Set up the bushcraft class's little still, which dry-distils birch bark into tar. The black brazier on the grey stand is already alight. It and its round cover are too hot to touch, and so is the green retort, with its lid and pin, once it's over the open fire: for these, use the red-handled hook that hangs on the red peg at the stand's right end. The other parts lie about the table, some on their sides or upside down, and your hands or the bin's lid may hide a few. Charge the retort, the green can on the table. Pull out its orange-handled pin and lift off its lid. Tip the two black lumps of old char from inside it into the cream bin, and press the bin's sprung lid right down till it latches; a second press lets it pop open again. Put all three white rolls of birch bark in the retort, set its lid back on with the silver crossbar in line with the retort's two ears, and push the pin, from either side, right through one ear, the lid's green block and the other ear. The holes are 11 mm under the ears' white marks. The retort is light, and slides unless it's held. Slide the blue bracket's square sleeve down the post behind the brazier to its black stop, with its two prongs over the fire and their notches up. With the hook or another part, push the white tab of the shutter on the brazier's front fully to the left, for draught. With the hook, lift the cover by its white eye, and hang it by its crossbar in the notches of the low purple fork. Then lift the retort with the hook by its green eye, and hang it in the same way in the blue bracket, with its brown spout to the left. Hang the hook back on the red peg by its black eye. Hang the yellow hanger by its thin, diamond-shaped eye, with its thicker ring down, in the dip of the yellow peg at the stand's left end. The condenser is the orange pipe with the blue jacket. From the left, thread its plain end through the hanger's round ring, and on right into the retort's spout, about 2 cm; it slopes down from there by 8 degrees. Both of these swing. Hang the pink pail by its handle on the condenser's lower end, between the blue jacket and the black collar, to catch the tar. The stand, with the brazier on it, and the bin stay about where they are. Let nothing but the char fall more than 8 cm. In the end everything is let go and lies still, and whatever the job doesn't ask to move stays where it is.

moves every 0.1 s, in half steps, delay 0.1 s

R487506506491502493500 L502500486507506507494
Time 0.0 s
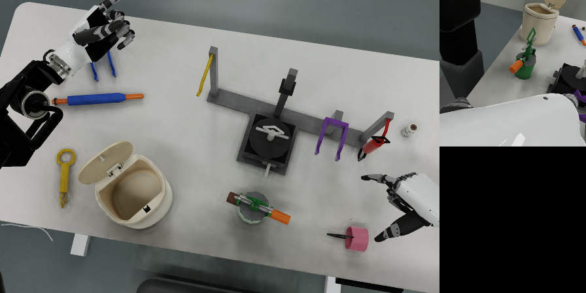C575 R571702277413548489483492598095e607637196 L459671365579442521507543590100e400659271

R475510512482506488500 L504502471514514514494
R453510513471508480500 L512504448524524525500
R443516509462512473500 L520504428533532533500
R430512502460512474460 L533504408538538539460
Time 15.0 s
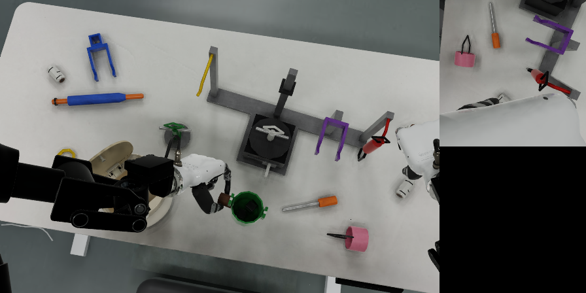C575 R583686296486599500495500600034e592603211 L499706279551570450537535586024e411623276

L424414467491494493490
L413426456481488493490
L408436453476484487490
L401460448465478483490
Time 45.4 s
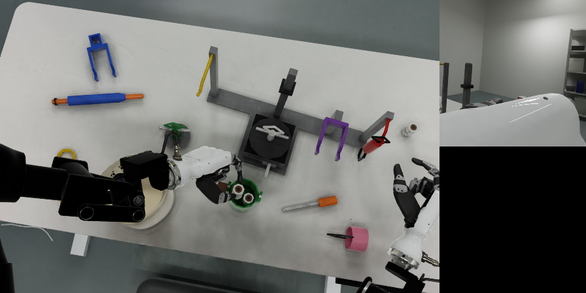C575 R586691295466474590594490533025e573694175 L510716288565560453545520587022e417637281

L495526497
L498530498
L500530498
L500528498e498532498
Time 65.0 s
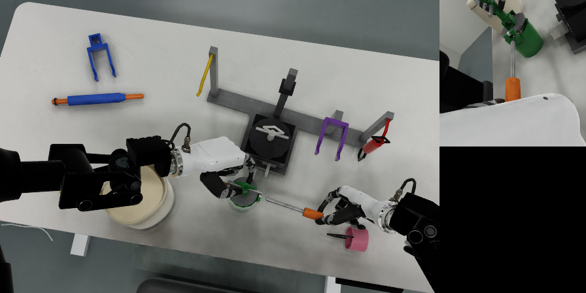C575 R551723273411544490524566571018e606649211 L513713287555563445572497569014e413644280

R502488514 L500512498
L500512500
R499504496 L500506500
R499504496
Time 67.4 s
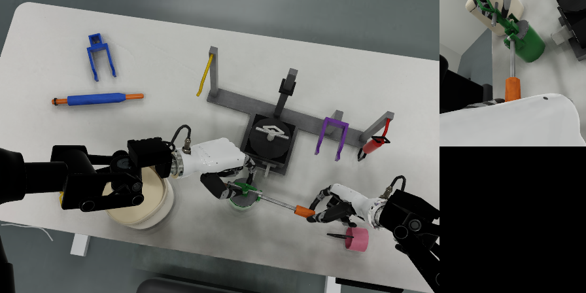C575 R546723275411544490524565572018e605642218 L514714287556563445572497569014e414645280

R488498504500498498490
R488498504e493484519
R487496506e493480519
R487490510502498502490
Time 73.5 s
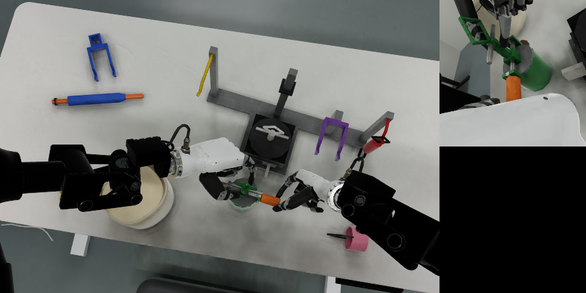C575 R532722282413547486524565572032e592627238 L513711288555563445572496569030e412642279

R563500513 L478448517
R569474512502508498500 L454478543507502503500
R570448510504514497500 L429508567511504508500
R579428513506516497500 L409526584523504519540
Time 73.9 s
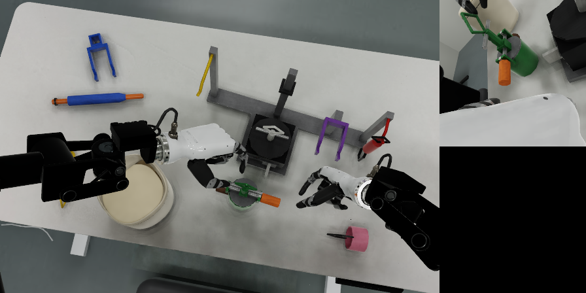C575 R547716283413549491529565570032e596624229 L501707298551569448575495566040e407636278

R589422515506518497500 L408526586534508525540
R595422524506522497500 L408526586543512532521
R597424528506522497500 L408524586550514535507
R596428532507522495500 L411522584554514538500
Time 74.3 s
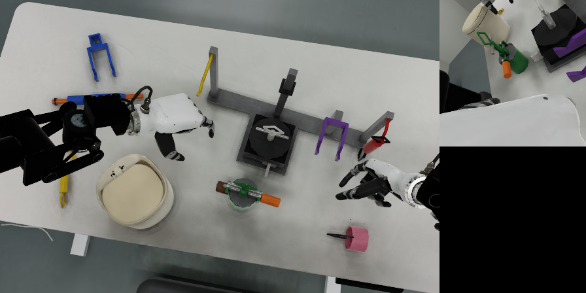C575 R564703286414551502539563567032e600620219 L484712314531589468581493558069e404631276

R597430538507522495500 L411522580557514540500
R587440542508520497500 L414522575555516540500
R577450545508520497500e487478508 L416524575555516540500
R552468539504516497500e483478519 L414524577555516540500
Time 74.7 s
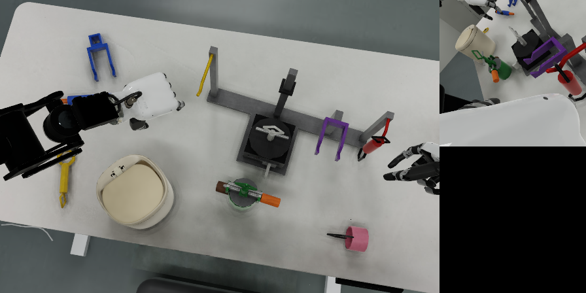C575 R583693293417553518551560561032e600617216 L466716331500600508589497545069e405628276

R527466545507510495500 L410526578552516539500
R509486523 L408528578548514535500
R503496508 L406534577541512532500
L414532571530508524500
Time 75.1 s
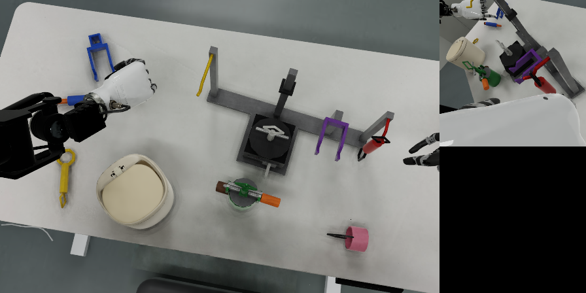C575 R587689298419554523555557561032e598615218 L447721349478586545594506535069e406631277

Re487484510 L417530567518504515500
Re485482510 L437522552509502509500
R492484511 L453520535505500505500
R496496503 L478512517
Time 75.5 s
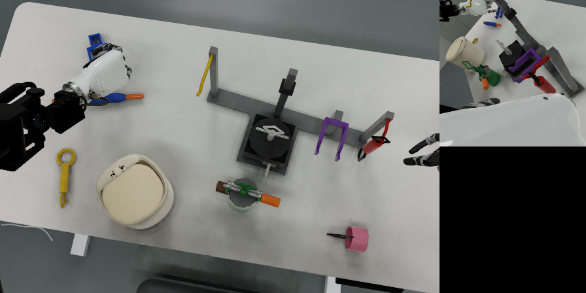C575 R586688299419554523555557561032e597613219 L433725361473580554594509533069e407638278

R501504496 L492506503
R502502498
hold
hold
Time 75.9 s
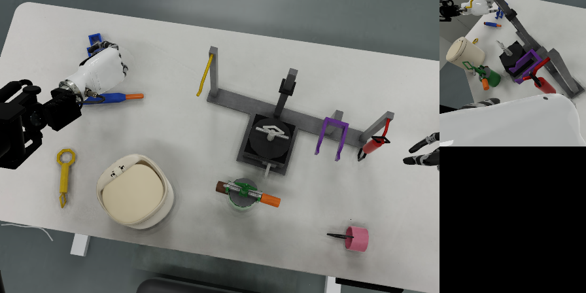C575 R587689298419554523555557561032e597613219 L433725361473580554594510534069e407640278

hold
hold
L495514507
L490526516
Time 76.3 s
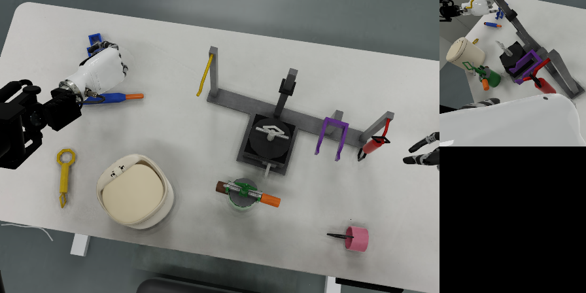C575 R587689298419554523555557561032e596613219 L432727362473580554594509534069e408643278

L488532518
L490532518
L492528515
L492524515
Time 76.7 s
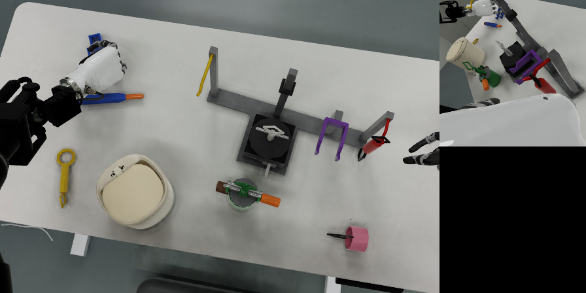C575 R587689298419554523555557561032e596613219 L431732366473580554594509534069e411650278

L495514509500502502460
L498506502500502502460
L500500500500500500486
L500500500500500500489
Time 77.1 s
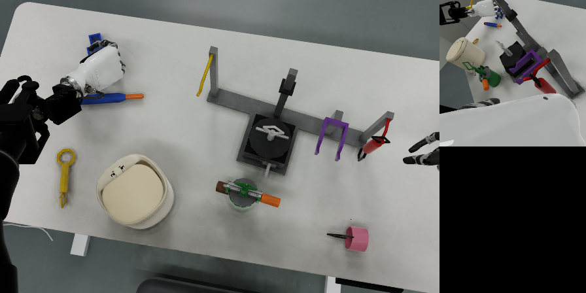C575 R587689298419554523555557561032e596613219 L430734367473580554594510533050e412654278

L498500500500500500489
L498500500500500500489
L500488500
L500476500
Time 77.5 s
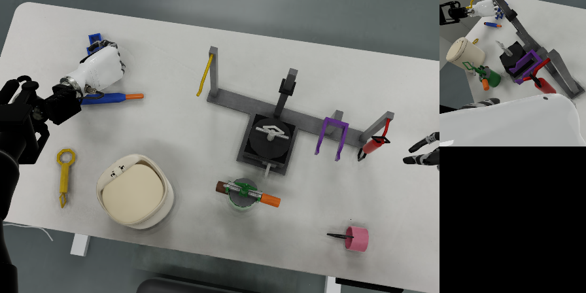C575 R587689298419554523555557561032e596613219 L430734366473580553594510533050e412652278

L496458503
L496450503
L497454505e473464496
L496464503e477474493
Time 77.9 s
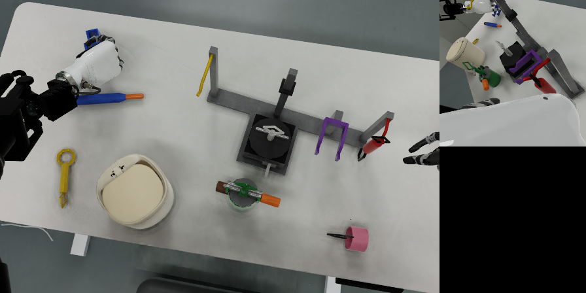C575 R587689298419554523555557561032e596613219 L430726366473580554594510532050e409646278

L498478502
L498490502
hold
hold
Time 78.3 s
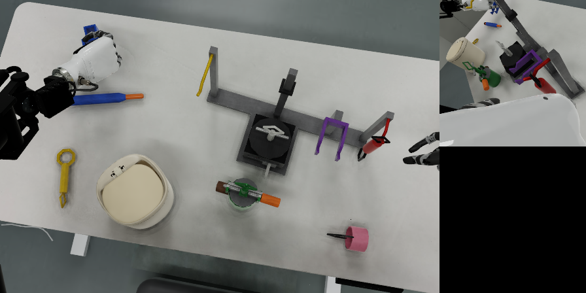C575 R587689298419554523555557561032e596613219 L430723366473580554594509533050e407643278

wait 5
L517502491500498498490
L532504483
L558504469497498494490
L575504461497498494490
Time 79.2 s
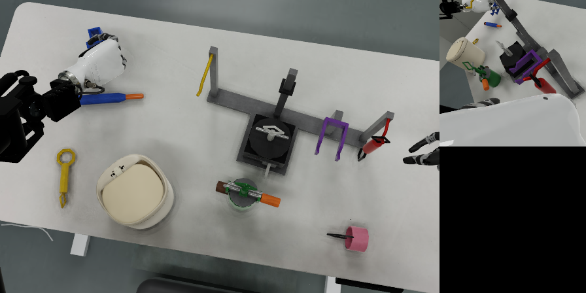C575 R587689298419554523555557561032e596613219 L436724363473581553593509535050e408641278

L594504450497500496490
L605504444497500496490
L611504443500502498490
L609506443
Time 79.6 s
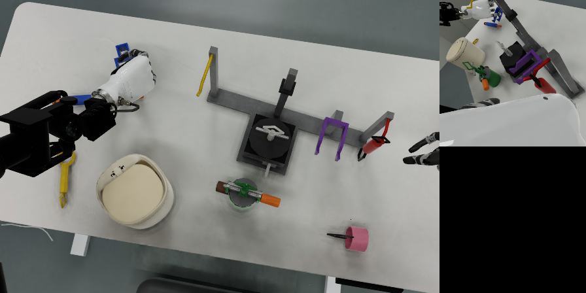C575 R587689298419554523555557561032e596613219 L455725353473581552593508536050e412638280

L594510452502506502490
L577514460502508502490
L541528478
L515544490
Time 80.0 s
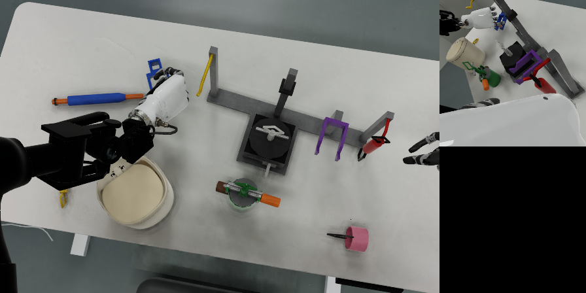C575 R587689298419554523555557561032e596613219 L470728345474580554594508533050e419640281

L500542498
L502534498
L502518498500500500528
L501508496500500500528
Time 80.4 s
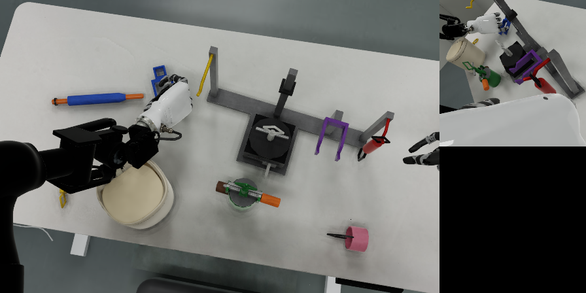C575 R587689298419554523555557561032e596613219 L470734345474580554594508533053e421645281

L502502498500500500513
L502504498
L502504498
L502504498
hold
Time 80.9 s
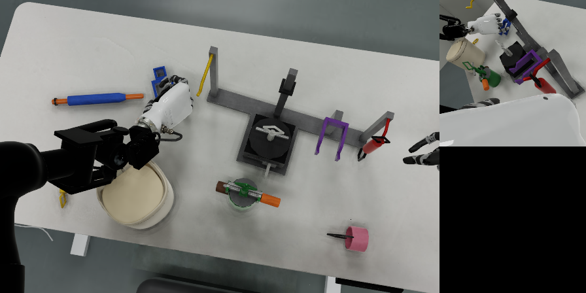C575 R587689298419554523555557561032e596613219 L470734345474580554594508533064e421644281

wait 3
L504484489
L511468478
L515452476499498496500
L515450476499496494500
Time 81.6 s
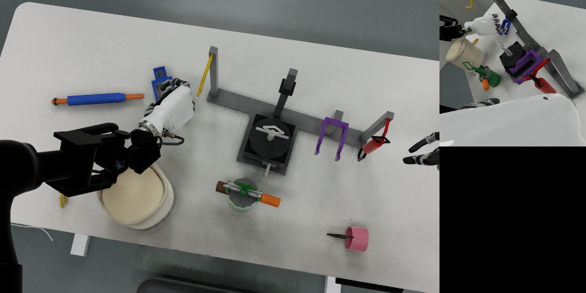C575 R587689298419554523555557561033e596613219 L472730340474581553594508533064e419642281

L501466496492480475500
L490486516484466458500
L478496526481458450493
L479496525482456446493e449540483
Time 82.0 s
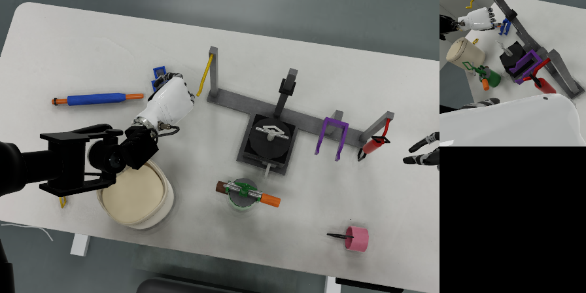C575 R587689298419554523555557561033e596613219 L471725342487591540584489553064e413642280

L478496526482456446500e453544481
L475498524480454444500
L477496524480454444500
L477498524480456446500
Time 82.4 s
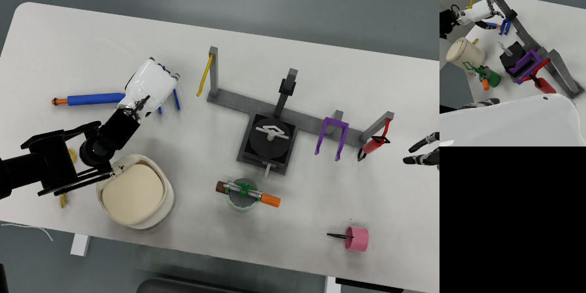C575 R587689298419554523555557561033e596613219 L468724346516595526552470580064e406649276

L478498526480456446500
L479498525480456446500
L479498523480456446500
L479498523480456446500
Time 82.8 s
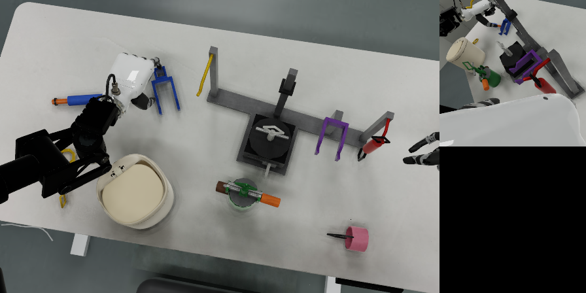C575 R587689298419554523555557561033e596613219 L464724352549584522505472596064e402657273

L481498521482460450500
L485498518483462452500
L490500514487472464500
L492498511493482477500
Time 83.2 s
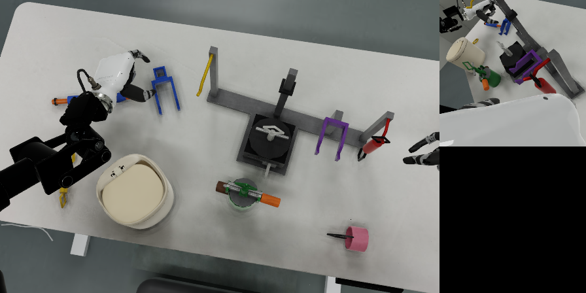C575 R587689298419554523555557561033e596613219 L461723355566570527477485596064e401661270

L497498505496490488500
hold
hold
hold
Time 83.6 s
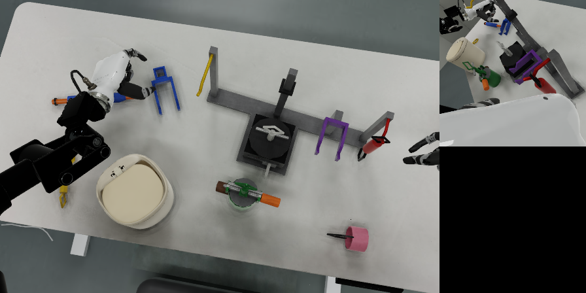C575 R587689298419554523555557561033e596613219 L460723356568567529472488595064e402663270

hold
L507514505
L511528508
L513534508
L513532508
L513528504
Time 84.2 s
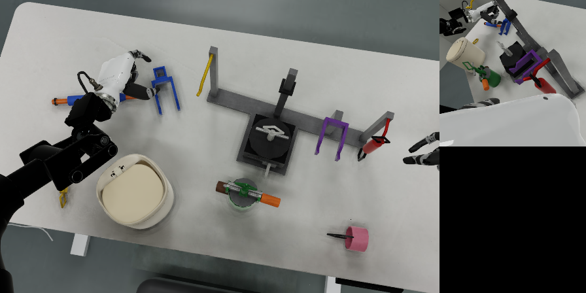C575 R587689298419554523555557561033e596613219 L463729358568567529472488595064e406666270

L512524502
L507514503502500500460
L502504502502500500460
L500500500500500500487
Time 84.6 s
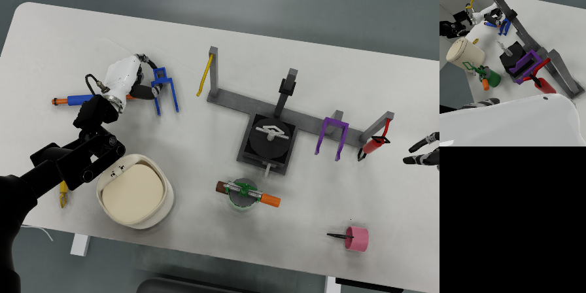C575 R587689298419554523555557561033e596613219 L465732358569567529472487595035e409669270

L498500500500500500489
L498500500500500500489
L500500500500500500489
L500488500
L498476500
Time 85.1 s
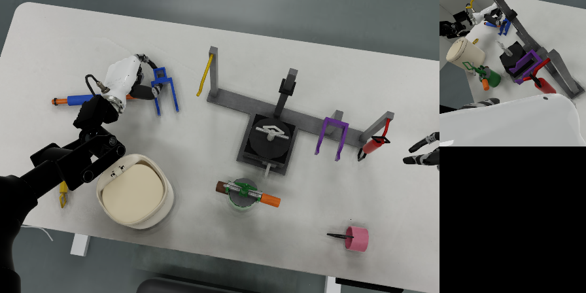C575 R587689298419554523555557561033e596613219 L464731358569567529471488595035e408667271

L498458502
L500450502
L501454504
L501462504
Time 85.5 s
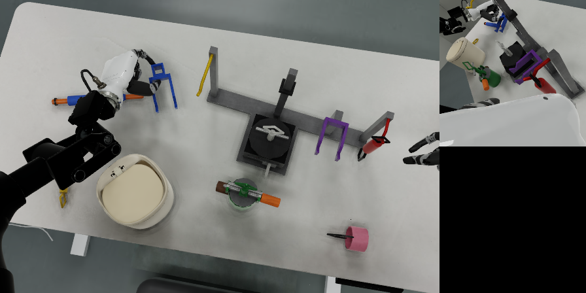C575 R587689298419554523555557561033e596613219 L464723358569567529472488595035e405664271

L500478502e493498497
L500492502e497504496
hold
hold
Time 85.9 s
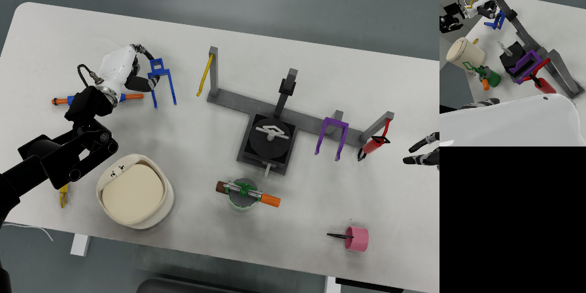C575 R587689298419554523555557561033e596613219 L464721358569567529472487595035e403663271

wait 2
R485490506504490501500 L506480499500502500490
R470480515508478501500 L510462499498504500490
R449470522519464503500 L518426501498508500490
R434468522524454509500 L524404500498510500490
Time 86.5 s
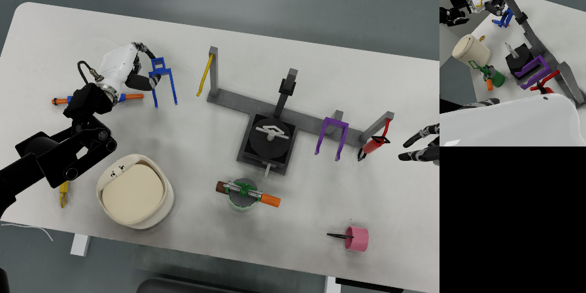C575 R578683302414550511540550577033e596614220 L467712357569568524476490597035e402657272

R431472510529454520509 L532382499500514498490
R434476504535454529509 L536378497498516498490
R461482496538466539506 L540374496498516498490e500420514
R483486496541478544500 L543374492498518498490e508418513
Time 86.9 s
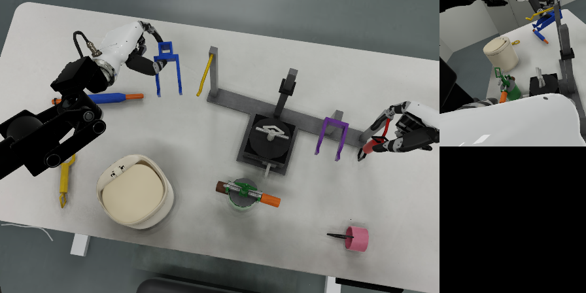C575 R565676304405531495505532594038e599620221 L474691355572567515486494599035e401647274

R529506502541498546500 L551380488498520502490
R558520510540512549500 L558386485496522501490
R583560512530530540500 L579404474494526499490
R608608508522544537500e522684444 L592420468494528499490e553446514
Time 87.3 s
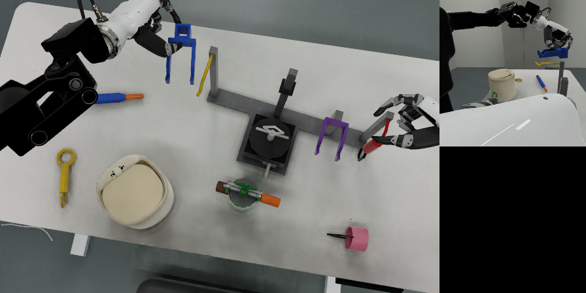C575 R571672308400501502502499600038e603637218 L487670351573568499503498600035e407634277

R608650494512554529500e507672436 L607458460494526499490e565456517
R603670489510562527500e490662435 L612486461496522501490
R576686468496560517500e484624430 L617512456496518501490
R530670457487546510500 L619518460498514500490
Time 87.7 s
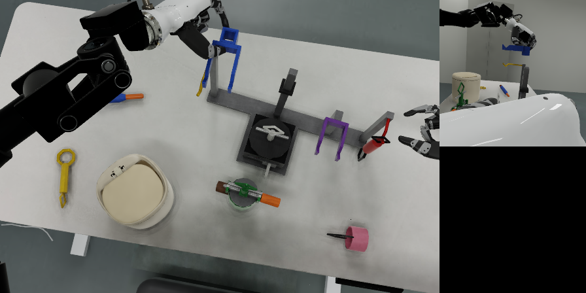C575 R588700308409486540541492591038e604662209 L513666342572567483520503598036e423629280

R499602468493526507500 L612520463498510500490e587492503
R495564479497518505500 L603516469498508500490e587488497
R497530490498510502500 L576510479
R497512494e491520483 L556506484
